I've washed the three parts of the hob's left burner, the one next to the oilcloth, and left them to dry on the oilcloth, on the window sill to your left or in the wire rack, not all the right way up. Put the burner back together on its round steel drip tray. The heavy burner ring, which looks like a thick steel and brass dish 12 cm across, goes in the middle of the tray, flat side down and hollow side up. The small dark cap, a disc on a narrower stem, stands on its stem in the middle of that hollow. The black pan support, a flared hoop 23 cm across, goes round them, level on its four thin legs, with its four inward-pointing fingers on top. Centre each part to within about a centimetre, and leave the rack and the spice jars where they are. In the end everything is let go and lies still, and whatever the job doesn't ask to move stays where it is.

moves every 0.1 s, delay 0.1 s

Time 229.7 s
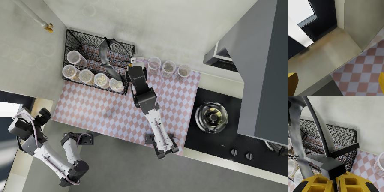C583 R482692313471557577595529514003 L338730252450571549575507565094

R524480466499515522498
R525484466499516523498
R521485469500514522498
R522486468501515522498
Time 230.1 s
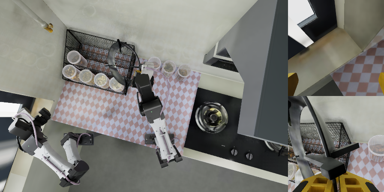C583 R490693306478559578593536499003 L338730252450571549575507565094

R524489467501516523498
R520489471501514521498
R522489471502516521498
R523493470503517522498
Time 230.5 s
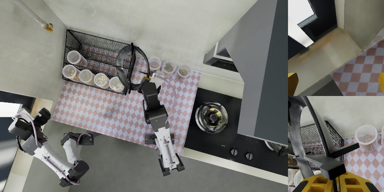C583 R499696299486559579588544483003 L338730252450571549575507565094

R519493473503514520498
R521494473503516520498
R522495472504517520498
R518496474504514519498
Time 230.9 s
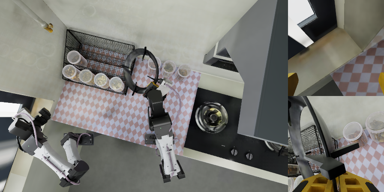C583 R508699292494559580580551468003 L338730252450571549575507565094

R521497474504516519498
R522499474505517519498
R517498476505515518498
R518500475505516518498
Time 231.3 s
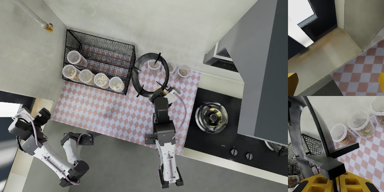C583 R517703285504560580569557454003 L338730252450571549575507565094

R520501475506518518498
R517500478505516517498
R518502478505517516498
R520503478506518516498
